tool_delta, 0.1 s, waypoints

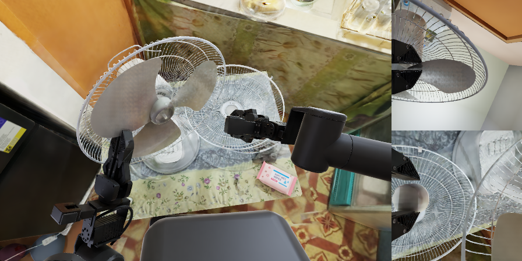R 132 704 297, -35 83 43, 13 -41 90, 47. L -173 492 173, 24 -42 87, 80 -42 -42, 11. Camera 898, 0 94 35, 100 0 0

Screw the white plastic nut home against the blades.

R509496494500501500486 L500499501501501500489
